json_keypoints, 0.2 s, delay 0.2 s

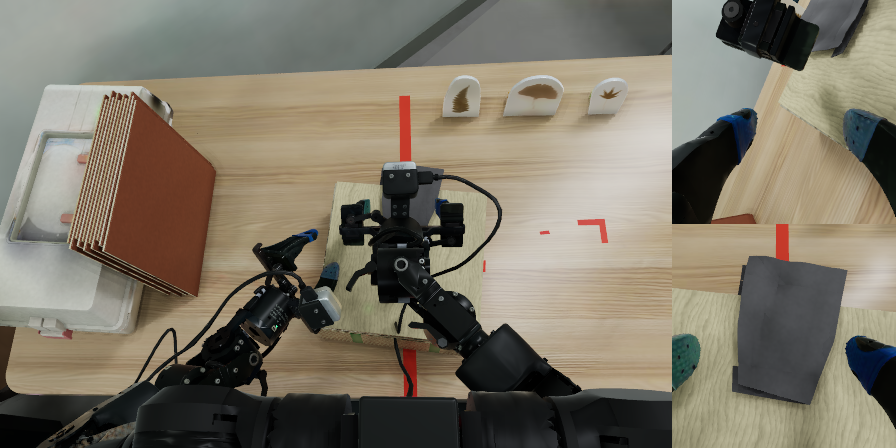R 353 -4 129, 74 -3 -68, -2 -100 2, 94. L 280 111 140, 80 -54 -25, -50 -38 -78, 59. Camera 1 5 928, 37 10 -92, 2 -99 -11
{"right": {"points": [265.1, -0.6, 210.1, 354.5, 53.0, 127.7, 352.3, -60.9, 130.0]}, "left": {"points": [184.0, 175.6, 170.8, 260.8, 96.2, 109.4, 300.2, 126.0, 171.4]}}

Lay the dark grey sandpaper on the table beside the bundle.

{"right": {"points": [268.3, -4.2, 210.2, 358.8, 48.1, 128.0, 355.6, -66.4, 131.5]}, "left": {"points": [172.8, 222.1, 163.8, 245.4, 138.8, 106.2, 272.6, 147.6, 166.7]}}
